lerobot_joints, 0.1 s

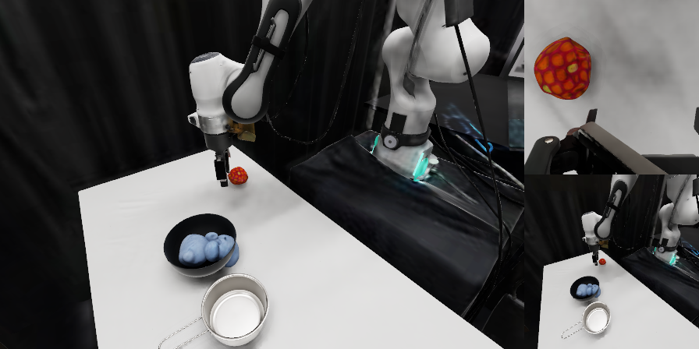R joints -17 23 -10 -128 6 151 -1, 474 -248 87, -3 -1 -100, 49 87 -2, 84. Camera 723 355 533, -44 -70 -56, -83 55 -3
{"j1.pos": -16.6, "j2.pos": 23.4, "j3.pos": -10.0, "j4.pos": -128.3, "j5.pos": 5.6, "j6.pos": 151.0, "j7.pos": -0.7, "grip.pos": 100}

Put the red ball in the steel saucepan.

{"j1.pos": -20.4, "j2.pos": 21.1, "j3.pos": -9.6, "j4.pos": -132.4, "j5.pos": 7.1, "j6.pos": 153.9, "j7.pos": -6.8, "grip.pos": 100}
